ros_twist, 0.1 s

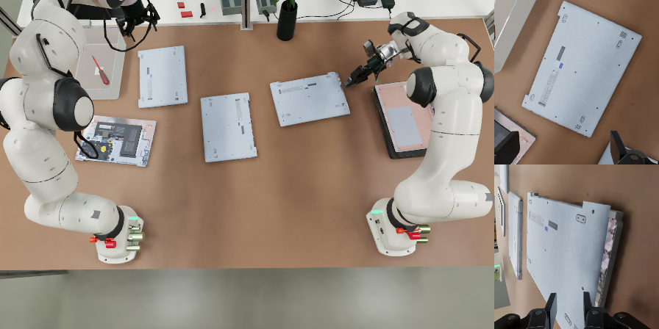R 594 -442 55, -32 79 -53, 20 -49 -85, 31. L 677 396 305, -4 0 -100, 51 -86 -2, 89. Camera -151 20 1221, 31 0 -95, -3 -100 -1

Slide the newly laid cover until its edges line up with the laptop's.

right_twist: {linear: {x: 0.011, y: -0.040, z: 0.157}, angular: {x: -0.14, y: -0.02, z: -0.02}}
right_gripper: {position: 0.030}
left_twist: {linear: {x: 0.000, y: 0.000, z: 0.000}, angular: {x: 0.00, y: 0.00, z: 0.00}}
left_gripper: {position: 0.088}
